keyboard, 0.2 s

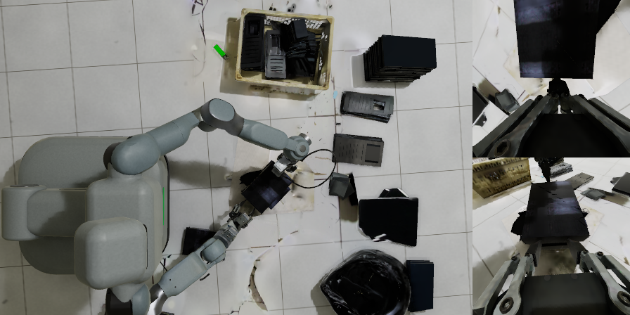R 111 1899 -247, 53 65 54, 71 0 -70, 52. L 257 1892 -91, -3 95 -32, -70 21 68, 0. Camera 2021, 3 100 -2, 100 -3 0

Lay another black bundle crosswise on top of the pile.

R> a4 f7 s3 k1 j1 x1 L> d4 f1 w7 i1
